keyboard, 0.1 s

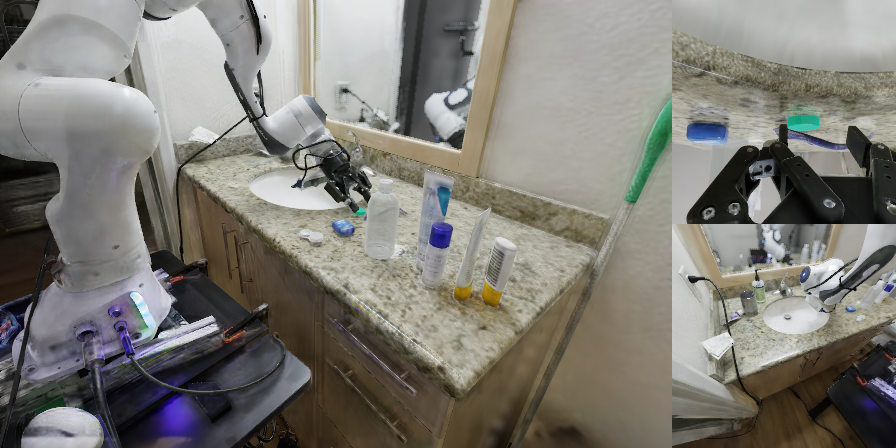R 82 362 827, 56 60 -58, 72 -1 69, 60. Camera 380, 1 45 89, 100 -2 0

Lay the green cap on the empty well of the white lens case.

> i3 j2
